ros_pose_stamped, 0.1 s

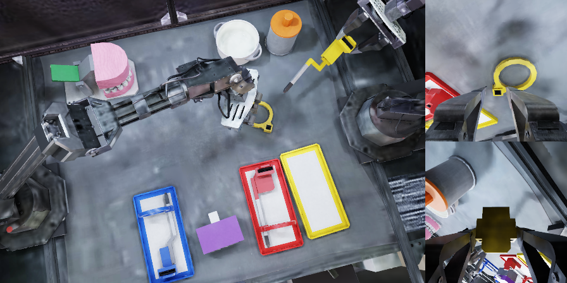R 199 -403 126, 0 61 -79, -67 -58 -45, 44. L 84 -136 56, -18 -23 -96, 84 -54 -3, 26. Camera -159 20 887, 24 -5 -97, -23 -97 -1
right_pose: {position: {x: 0.1990, y: -0.4030, z: 0.1257}, orientation: {x: -0.882, y: 0.341, z: 0.117, w: 0.303}}
right_gripper: {position: 0.0435}
left_pose: {position: {x: 0.0839, y: -0.1364, z: 0.0560}, orientation: {x: 0.868, y: 0.474, z: -0.137, w: 0.058}}
left_gripper: {position: 0.0258}

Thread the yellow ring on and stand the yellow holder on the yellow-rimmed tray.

right_pose: {position: {x: 0.1993, y: -0.4030, z: 0.1259}, orientation: {x: -0.882, y: 0.341, z: 0.117, w: 0.303}}
right_gripper: {position: 0.0000}
left_pose: {position: {x: 0.0829, y: -0.1380, z: 0.0500}, orientation: {x: 0.868, y: 0.473, z: -0.137, w: 0.059}}
left_gripper: {position: 0.0269}
